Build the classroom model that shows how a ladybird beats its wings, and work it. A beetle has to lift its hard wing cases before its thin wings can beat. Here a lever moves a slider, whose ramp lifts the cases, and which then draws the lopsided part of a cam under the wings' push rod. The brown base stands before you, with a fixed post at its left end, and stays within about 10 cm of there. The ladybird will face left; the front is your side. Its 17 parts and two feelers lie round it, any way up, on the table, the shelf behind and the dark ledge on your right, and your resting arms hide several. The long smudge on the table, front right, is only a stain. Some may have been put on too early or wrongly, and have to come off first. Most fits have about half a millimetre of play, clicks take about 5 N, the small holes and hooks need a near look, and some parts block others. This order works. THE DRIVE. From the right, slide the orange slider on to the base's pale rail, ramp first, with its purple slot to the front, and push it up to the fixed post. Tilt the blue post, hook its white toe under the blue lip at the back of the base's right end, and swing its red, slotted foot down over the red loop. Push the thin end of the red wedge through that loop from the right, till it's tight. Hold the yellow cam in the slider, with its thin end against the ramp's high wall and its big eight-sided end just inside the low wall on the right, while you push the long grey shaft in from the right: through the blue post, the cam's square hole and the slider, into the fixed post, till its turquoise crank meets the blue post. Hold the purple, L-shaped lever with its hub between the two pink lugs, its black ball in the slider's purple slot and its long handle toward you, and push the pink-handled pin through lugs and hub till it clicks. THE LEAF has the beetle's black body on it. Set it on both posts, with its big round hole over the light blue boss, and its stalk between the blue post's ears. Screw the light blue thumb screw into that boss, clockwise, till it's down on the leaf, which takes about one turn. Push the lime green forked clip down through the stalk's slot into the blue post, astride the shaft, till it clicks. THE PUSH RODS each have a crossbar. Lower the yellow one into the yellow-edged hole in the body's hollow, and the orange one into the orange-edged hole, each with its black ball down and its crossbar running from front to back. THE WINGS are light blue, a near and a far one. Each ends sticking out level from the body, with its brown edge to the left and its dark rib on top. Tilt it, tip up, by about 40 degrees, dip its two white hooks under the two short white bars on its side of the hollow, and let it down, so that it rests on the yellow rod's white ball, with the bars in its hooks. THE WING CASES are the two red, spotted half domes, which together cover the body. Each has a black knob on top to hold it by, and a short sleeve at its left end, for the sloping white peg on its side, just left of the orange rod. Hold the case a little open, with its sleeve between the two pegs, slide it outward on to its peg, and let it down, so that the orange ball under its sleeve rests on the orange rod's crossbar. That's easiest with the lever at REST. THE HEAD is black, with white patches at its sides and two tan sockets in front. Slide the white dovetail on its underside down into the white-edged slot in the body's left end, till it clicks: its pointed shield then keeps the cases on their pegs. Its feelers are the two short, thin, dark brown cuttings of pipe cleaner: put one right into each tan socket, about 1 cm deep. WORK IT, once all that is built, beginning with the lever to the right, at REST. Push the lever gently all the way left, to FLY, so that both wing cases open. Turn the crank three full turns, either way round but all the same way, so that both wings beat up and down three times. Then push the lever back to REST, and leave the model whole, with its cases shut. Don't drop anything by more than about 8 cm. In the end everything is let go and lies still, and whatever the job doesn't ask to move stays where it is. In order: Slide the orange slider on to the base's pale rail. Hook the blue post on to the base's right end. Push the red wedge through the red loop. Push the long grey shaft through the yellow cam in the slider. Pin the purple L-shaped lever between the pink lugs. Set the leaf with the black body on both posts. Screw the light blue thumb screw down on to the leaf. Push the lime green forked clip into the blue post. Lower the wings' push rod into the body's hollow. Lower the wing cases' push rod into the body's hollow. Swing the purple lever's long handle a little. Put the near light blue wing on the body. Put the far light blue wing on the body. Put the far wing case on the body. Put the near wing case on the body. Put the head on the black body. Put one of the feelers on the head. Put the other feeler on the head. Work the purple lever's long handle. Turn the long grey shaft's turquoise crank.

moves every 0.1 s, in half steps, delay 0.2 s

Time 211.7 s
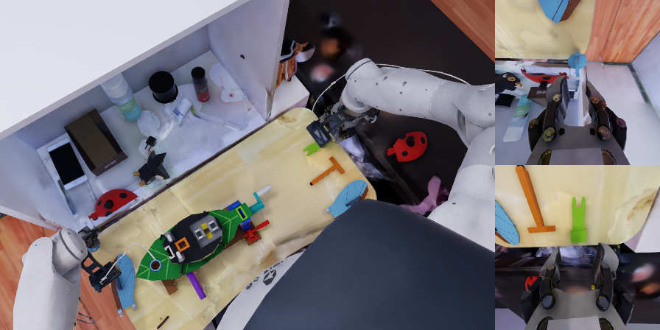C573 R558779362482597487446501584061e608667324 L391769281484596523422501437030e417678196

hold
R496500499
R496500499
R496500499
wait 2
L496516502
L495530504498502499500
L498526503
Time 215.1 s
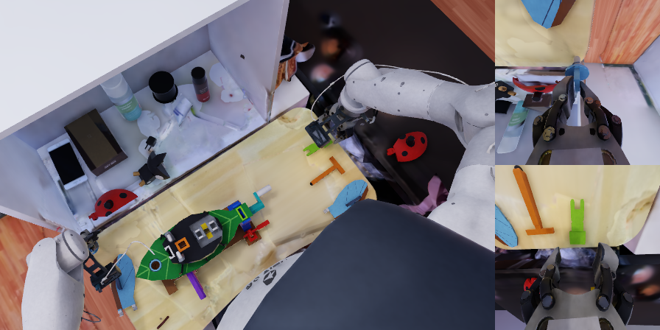C573 R557780362481597487446501584061e607667324 L389776280484596522421501439008e420682198

L514468486500532500492
L523470487499536502492
L527468485499538502492
L537464488500538500492
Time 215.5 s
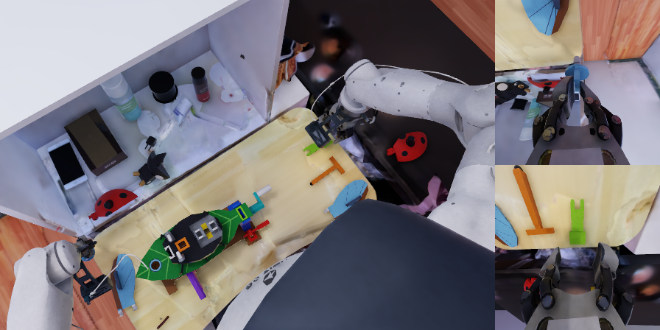C573 R557780362481597487446501584061e607667324 L390769277488596524412501452008e416677191

L539462488500536500492
L546460490502538501492
L547460491501538503492
L554460491499538502492
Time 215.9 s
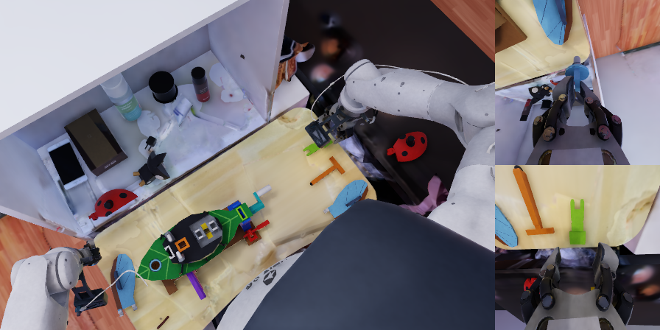C573 R557780362481597487446501584061e607667324 L398762274495596527403501477008e413672185

L558458493500538500492
L558458493502538501492
L558460493502536501492
L560462492500538500492
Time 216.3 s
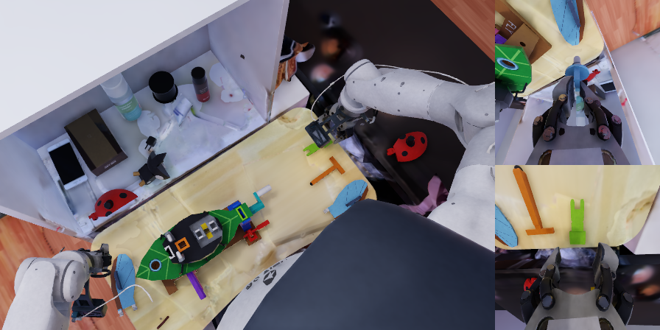C573 R557780362481597487446501584061e607667324 L409754272502596527400501504008e411667181

L559462494500538500492
L558464496499536502492
L558468496501538503492
L555472496502538501492
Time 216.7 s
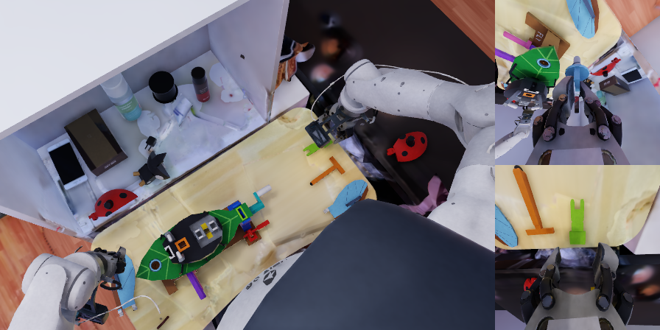C573 R557780362481597487446501584061e607667324 L421747270509596525405501530008e410664179

L552474494500536500492
L547480495500536500492
L544484498502538501492
L542490499502538501492
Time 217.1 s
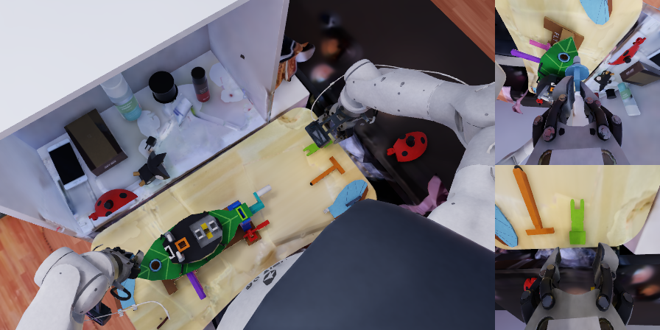C573 R557780362481597487446501584061e607667324 L432742269515596522416500554008e410662180

L537492498500536500492
L527500499500536500492
L521506502500538500492
L512514501500522500492
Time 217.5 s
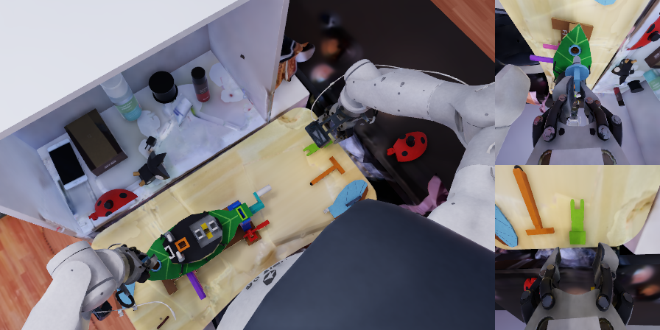C573 R557780362481597487446501584061e607667324 L440740268520596517433500575008e409663182

L503516502500508500492
L503516499
L503516499500504500492
L503516499
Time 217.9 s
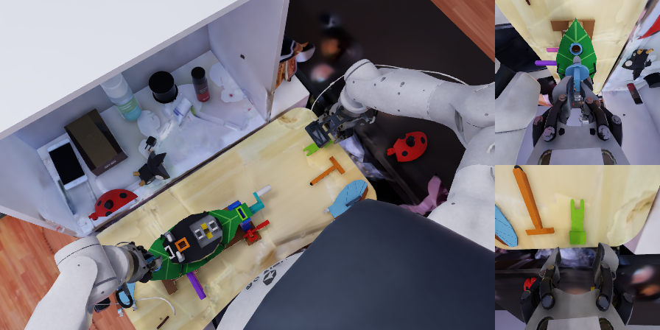C573 R557780362481597487446501584061e607667324 L442742269522596515445500583008e410664184

L502516497
L502514497498502499492e497494508
L501508498e496492507
hold
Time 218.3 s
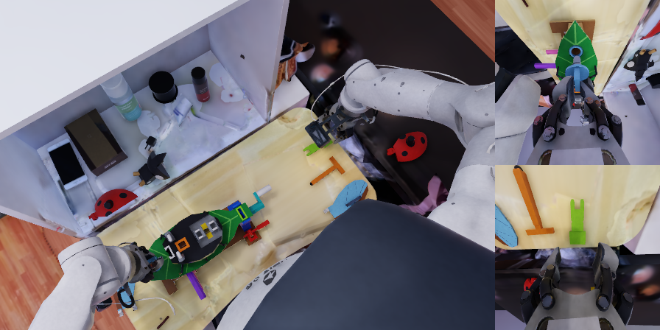C573 R557780362481597487446501584061e607667324 L442745269522596514446500584008e410665185

hold
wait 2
L500508500
L500518500499500502492
L503516499
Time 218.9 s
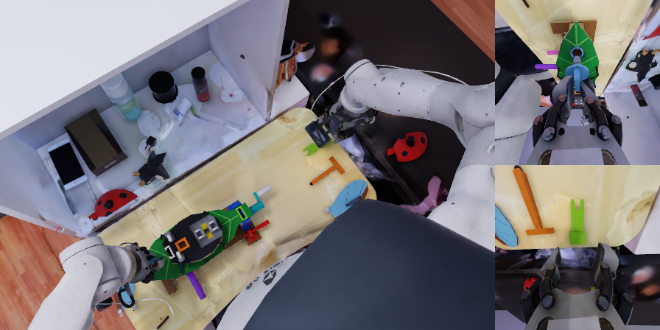C573 R557780362481597487446501584061e607667324 L442746269522596514447500585008e409665185

L504514498
L501514498
L504516498
L504516498
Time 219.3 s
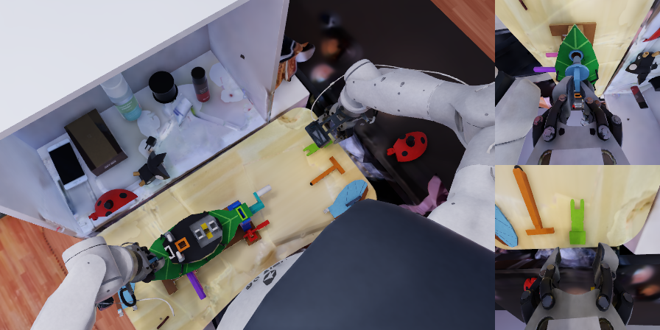C573 R557780362481597487446501584061e607667324 L442749269521597514447500584008e410666186

L503516499e497496508
L501516498e497494508
L498508499
hold
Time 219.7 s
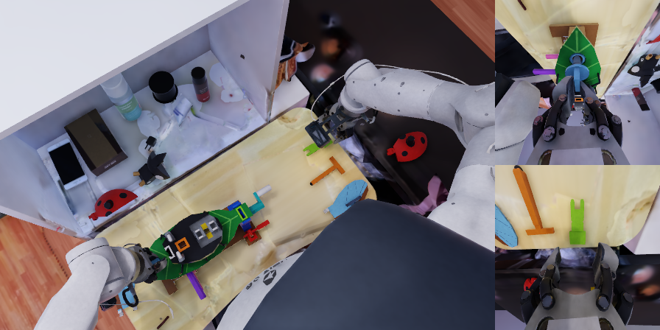C573 R557780362481597487446501584061e607667324 L443752269522597513446501584008e410666187

hold
hold
L501506503
L501512503501500498492
L502516501
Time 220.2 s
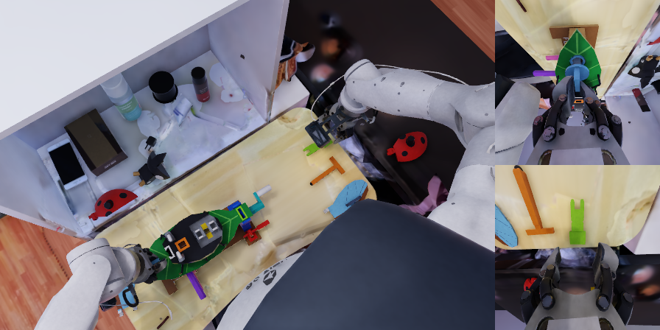C573 R557780362481597487446501584061e607667324 L442752269522597513447500585008e410666187

L502518497
L505516496
L502516497
L502518497
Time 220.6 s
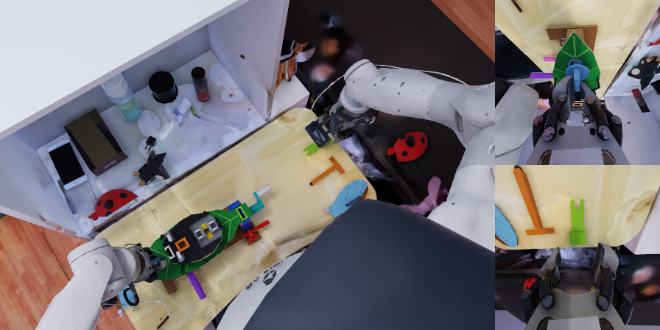C573 R557780362481597487446501584061e607667324 L442755269522596514446500584008e410667188

L503522495
L503522495e498498506
L503522495e498498506
L502522494
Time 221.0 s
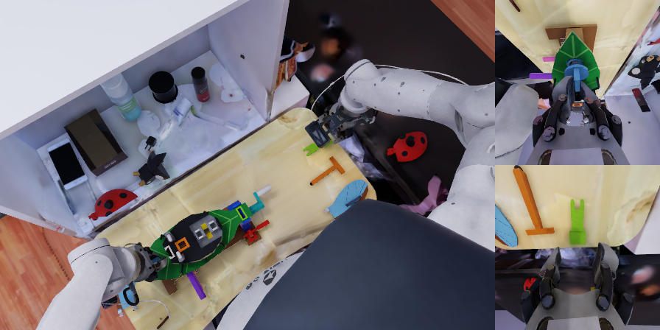C573 R557780362481597487446501584061e607667324 L442755270523596515447500585009e410667188

L502522494
L502522494
L502522494
L502520494
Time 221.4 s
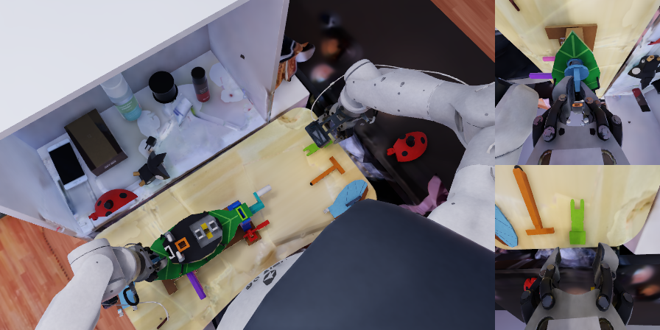C573 R557780362481597487446501584061e607667324 L442755270523596515447500585009e410666188

L502520494
L502520494
L502520494
L502520494
L500520493
L500520493
L502518494500498500492
L502514494501498498492
L502512494504498498492
L503510495
L503508495502498497492
L503506495503498495492
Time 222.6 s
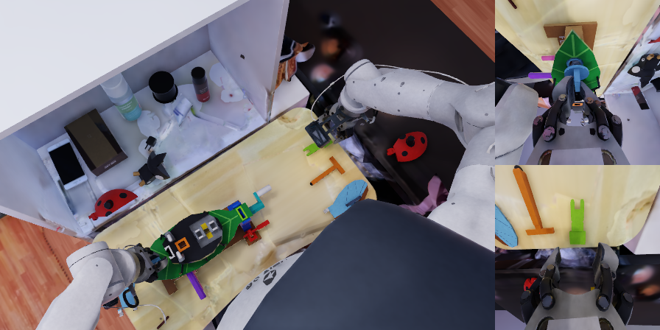C573 R557780362481597487446501584061e607667324 L443755270524595517447498584009e410665187

L502506497
L499506497
L498506496
L498506496
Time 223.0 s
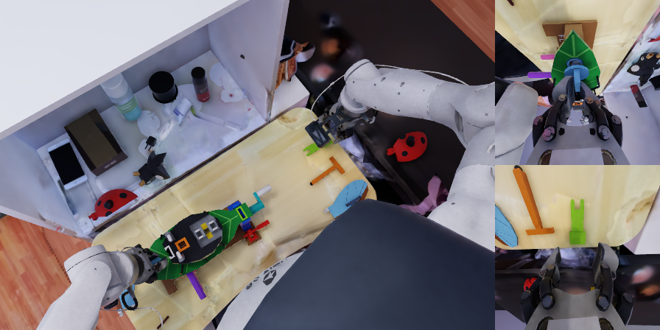C573 R557780362481597487446501584061e607667324 L443755270526595519446498584009e410665186

L497506493e496490502
L498506492e494490501
L499506490
L501506491
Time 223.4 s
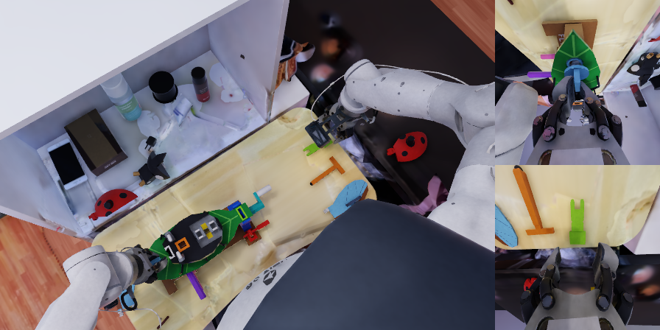C573 R557780362481597487446501584061e607667324 L443755270527594520446498584009e409664186

L503506492
L503504495
L503504499
L502504501
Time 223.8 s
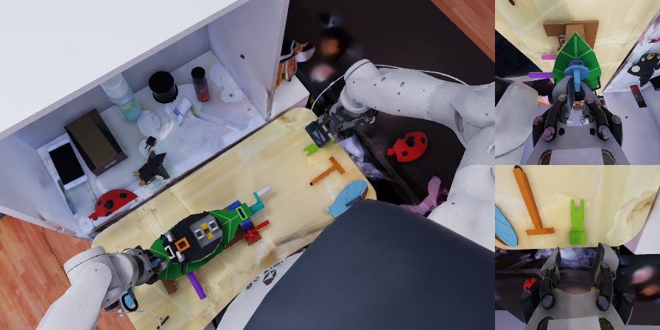C573 R557780362481597487446501584061e607667324 L443756269526594520445498584009e409664186

L501506498
L499508497
L499512497
L499512497
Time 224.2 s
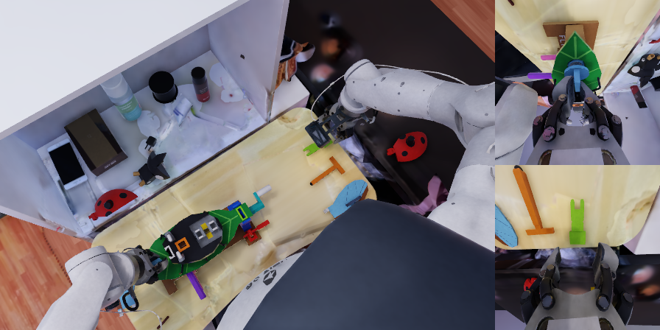C573 R557780362481597487446501584061e607667324 L443756269526595519445498584009e409664186

L499508497
L499506497
L499506497
L499506497
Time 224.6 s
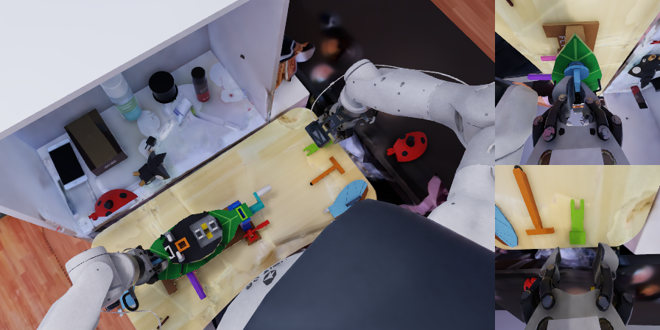C573 R557780362481597487446501584061e607667324 L443757269526594519446498584009e409664186

L499506497
L499506497
L499506497
L499506497
L499506497
L499506497
L499506497
L499506497
L499506497
L499504497
L500500500
L500500500500500500514
L500500500500500500506
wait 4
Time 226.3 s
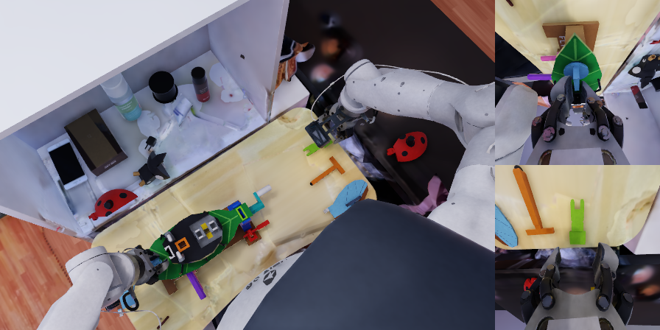C573 R557780362481597487446501584061e607667324 L443757269526595519446498584015e409664186

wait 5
L496486495
L493470493
L487456494499500504500
L486450496497502508500
L489462498489502517511
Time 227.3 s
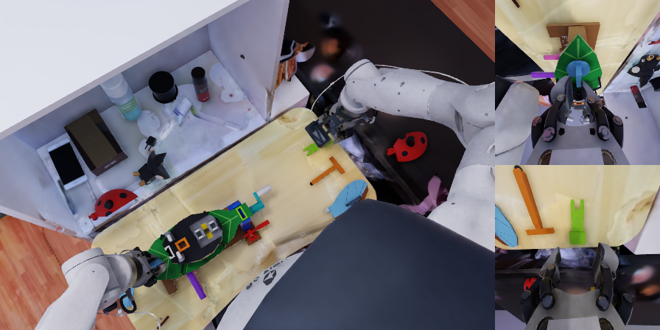C573 R557780362481597487446501584061e607667324 L442754268526595518445499584015e409663185

L490476501483502525511
L501486506482504527508
L501490503482504527500
L505500503490502515500
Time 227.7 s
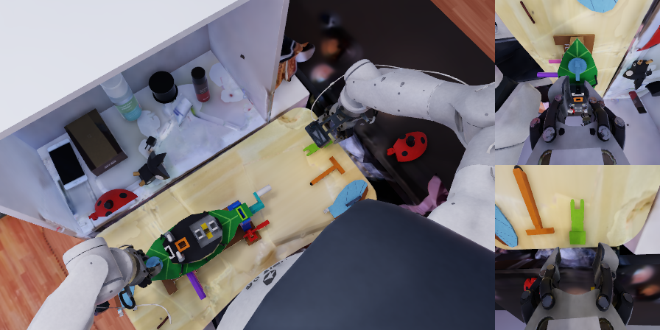C573 R557780362481597487446501584061e607667324 L439748266512599508445500584024e408661188

L504508505497502505500
L500514500e498492518
L500514500498500503500e496492517
L497514501
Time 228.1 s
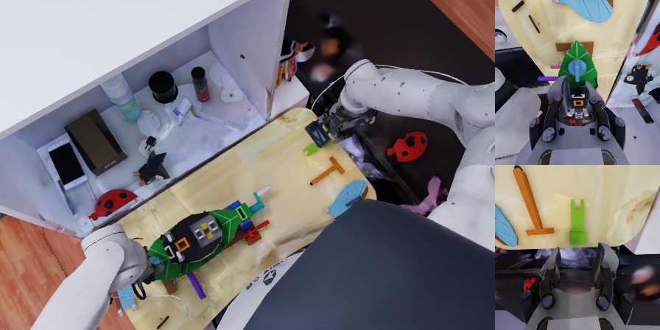C573 R557780362481597487446501584061e607667324 L439748267504600502446500584025e408663195

L499510502
L500506500
hold
hold
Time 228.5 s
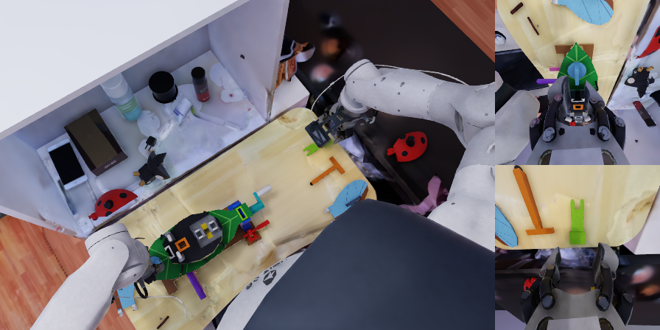C573 R557780362481597487446501584061e607667324 L439750267502600501446500584025e408662197

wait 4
L500508500
L497516501
L498518499
L499516497
L501508498
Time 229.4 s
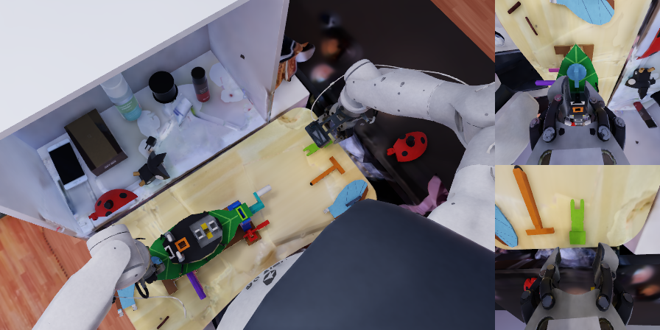C573 R557780362481597487446501584061e607667324 L439752267502600501446500584025e408663197

L501508498
L500512500
L501514498
L501508498e499496509
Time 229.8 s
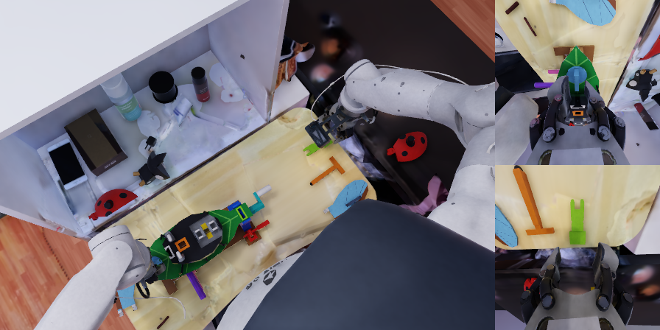C573 R557780362481597487446501584061e607667324 L439755267502600501446500584025e408664198

Le497494508
L498498503499502502475
L498498503499500502475
L499498502500500500485
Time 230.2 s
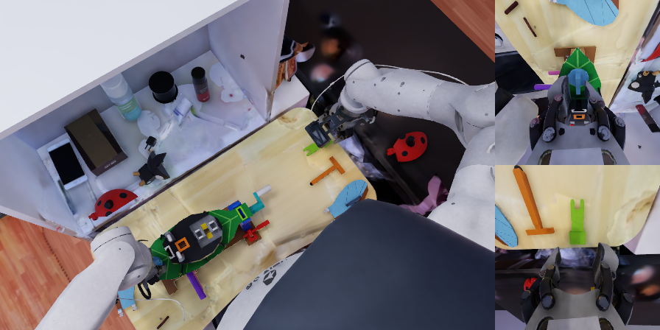C573 R557780362481597487446501584061e607667324 L439756266502600501446500584020e408664198

L499498502500500500492
L499498502500500500492
L499498502500500500492
hold
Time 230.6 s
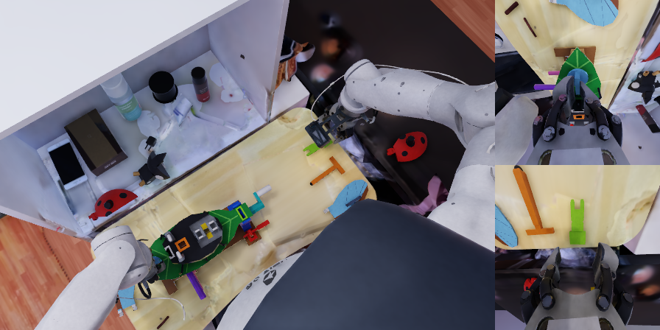C573 R557780362481597487446501584061e607667324 L439756266502600500446501584008e408664199

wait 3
L500500500502546501492
L500500500502590501492
L500500500500602500492
L501500498500602500492
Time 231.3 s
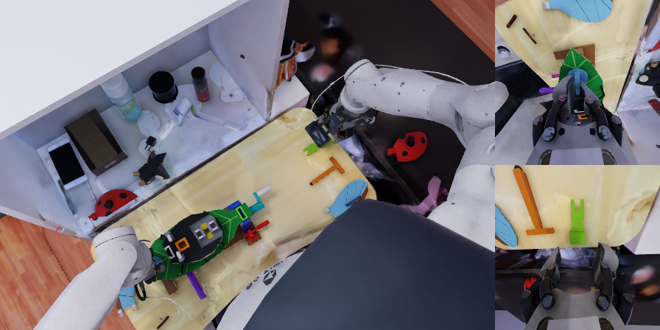C573 R557780362481597487446501584061e607667324 L439756267501600501468500595008e408662200

L499502497499602502492
L497500493498614503492e492384588
L497500493498624503492e505384597
L496500492498632503492e518388599
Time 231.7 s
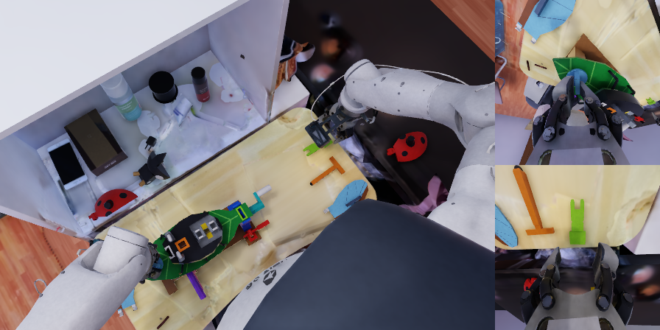C573 R557780362481597487446501584061e607667324 L439757267502600501534499594008e406652207

L496500492498632503492e528406588
L494500494498622503492
L494500494499608502492
L493502496501604503492
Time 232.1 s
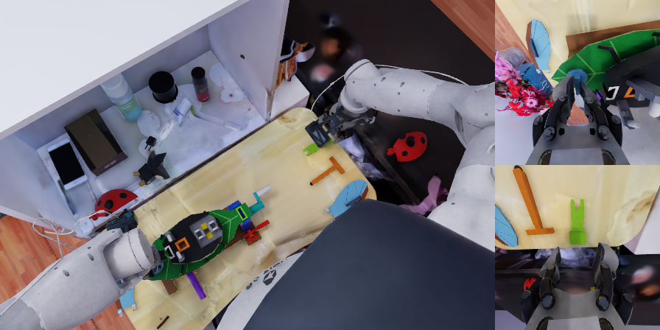C573 R557780362481597487446501584061e607667324 L440757267501600500594499535008e409634223

L493502496501604503492
L495502497501604503492
L494502498501604503492
L496502499501604503492
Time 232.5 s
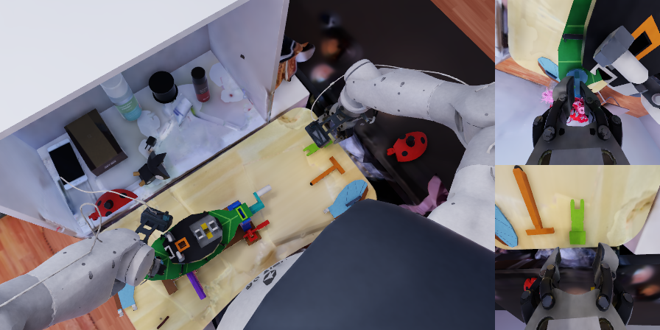C573 R557780362481597487446501584061e607667324 L440757266501600500590499457008e415625234

L496500499501602503492
L496500499501602503492
L496500499501602503492
L497502498501602503492
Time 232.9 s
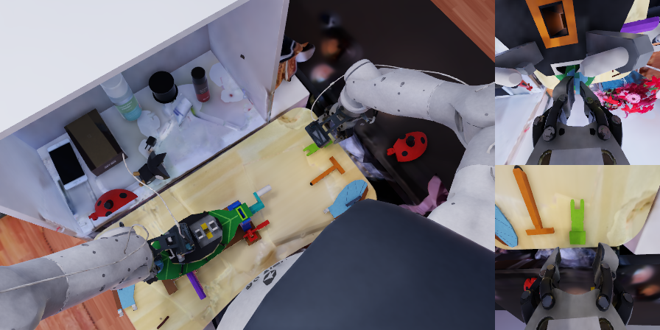C573 R557780362481597487446501584061e607667324 L440757266500600501533501406008e423620242

L497502498499602502492
L497500498499604502492
L497502498501604503492
L495502497501602503492
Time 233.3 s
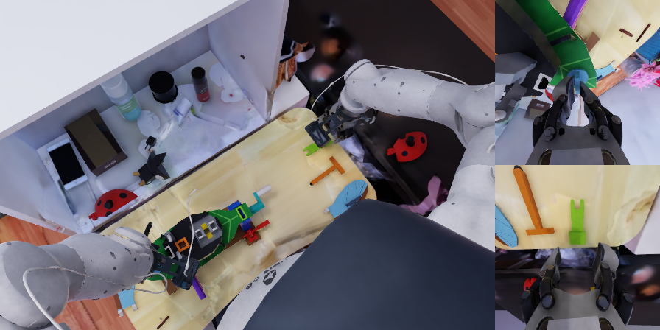C573 R557780362481597487446501584061e607667324 L440758266501600502457502410008e431617248

L497500498499602502492
L497500498499602502492
L495500497499558502492
L495500497499514502491
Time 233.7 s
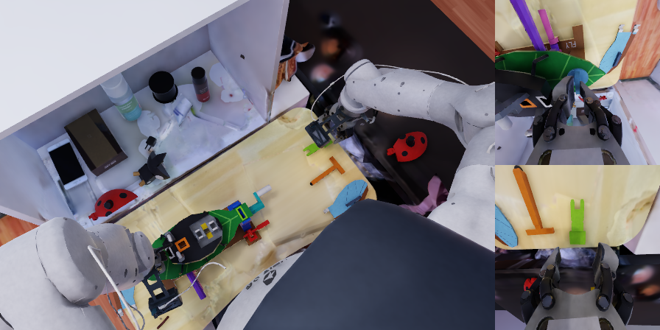C573 R557780362481597487446501584061e607667324 L439758266501600502406502466009e441616255

L497502498500502500489
L497502498500502500489
L497500498500500500489
L497500498
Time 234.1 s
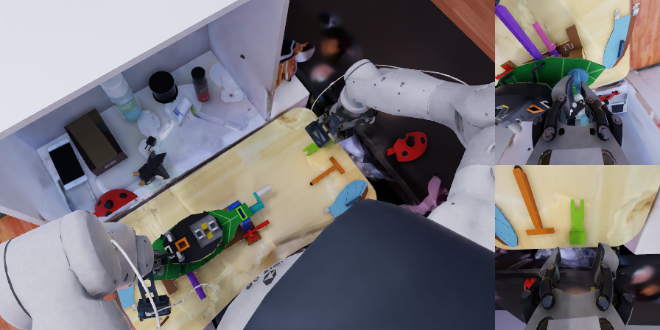C573 R557780362481597487446501584061e607667324 L439758266502600502402502481011e445616257

L497502498
L497502498
L497500498
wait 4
L497500498499490502490
L497500498499478502490
L498500499499484502490
L498500499500496500491
L498500499500500500492
